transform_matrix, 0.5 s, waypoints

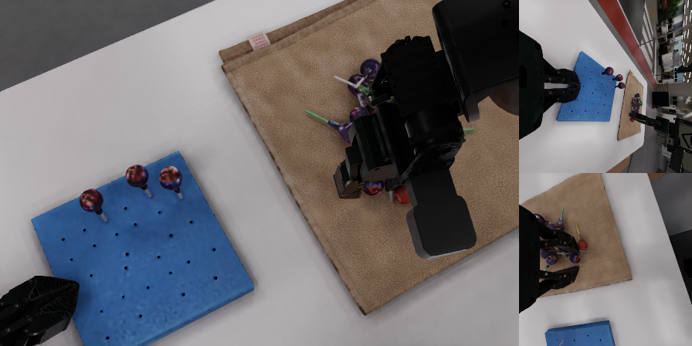R 441 -222 31, 8 -4 -100, 25 97 -2, 34. L 491 146 27, 28 -73 -62, -94 -34 -3, 0. Camera 236 38 745, 36 -19 -91, -46 -89 0
right matrix: -0.964 0.255 0.078 0.441 0.252 0.967 -0.042 -0.222 -0.086 -0.020 -0.996 0.031; gripper: 0.034
left matrix: 0.187 -0.940 0.285 0.491 -0.590 -0.339 -0.732 0.146 0.785 -0.031 -0.619 0.027; gripper: 0.000

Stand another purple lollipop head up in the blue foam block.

right matrix: -0.962 0.262 0.078 0.442 0.259 0.965 -0.047 -0.224 -0.088 -0.025 -0.996 0.029; gripper: 0.000
left matrix: 0.215 -0.938 0.271 0.483 -0.611 -0.345 -0.713 0.153 0.762 -0.012 -0.647 0.011
